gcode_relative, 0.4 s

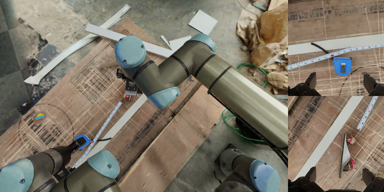R 639 -128 198, 5 -3 -100, 79 62 2, 88. L 609 263 182, 5 -1 -100, 8 100 0, 88. Camera 484 -23 842, 12 -12 -99, -70 -71 0

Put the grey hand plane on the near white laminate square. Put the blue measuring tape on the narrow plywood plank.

T1 G91 G1 X29.0 Y16.3 Z-61.6 A0.9 B1.6 C-3.8 S87.6
T2 G91 G1 X25.0 Y13.3 Z-60.9 A0.4 B1.8 C-0.2 S87.6
